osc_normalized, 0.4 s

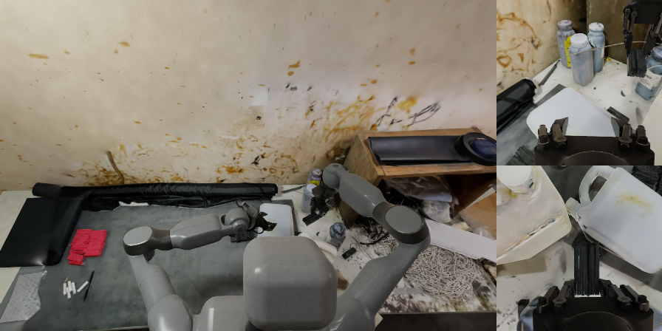R 532 -319 250, -5 7 -100, 87 49 -1, 36. L 505 -99 275, 45 -57 -69, -79 -62 0, 66. Camera -113 36 1359, 67 -2 -75, -3 -100 1

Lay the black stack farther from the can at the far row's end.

[0.100, 0.248, 0.004, 0.001, -0.009, -0.007, 1.00, 0.064, -0.225, 0.034, 0.074, 0.058, -0.134, -0.39]
